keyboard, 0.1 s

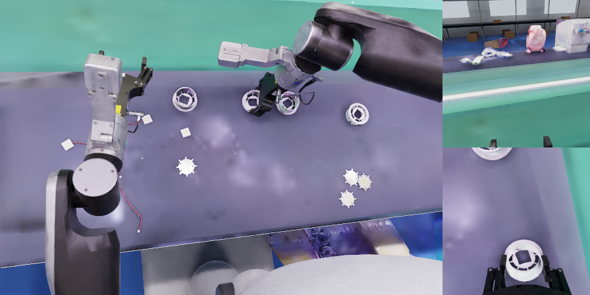R 227 681 301, -13 99 3, 21 0 98, 49. L -74 560 301, 4 27 96, 100 2 -5, 69. Camera 707, 19 95 25, 98 -20 0

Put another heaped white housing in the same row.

R> a1 r1 x14
